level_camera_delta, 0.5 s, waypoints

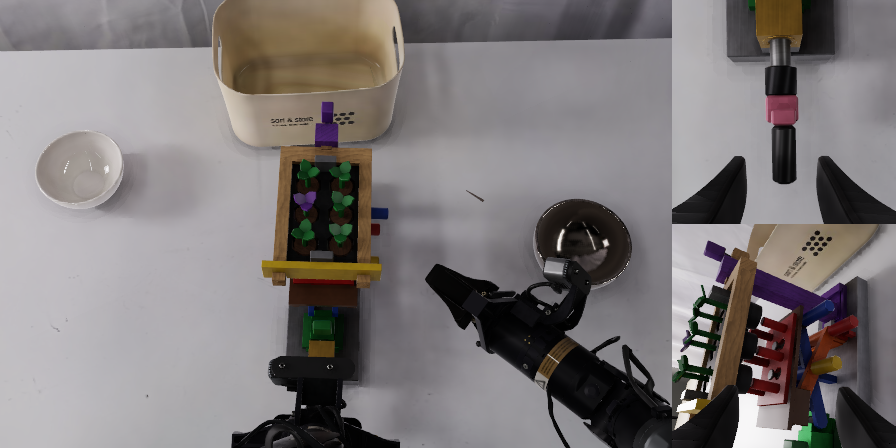R 124 801 332, -66 27 70, 47 88 10, 53. L -20 867 186, 0 94 35, 100 2 -5, 38. Camera 968, 0 89 45, 100 0 0

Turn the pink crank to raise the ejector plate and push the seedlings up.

R500500500500500500501 L501518507500499498499
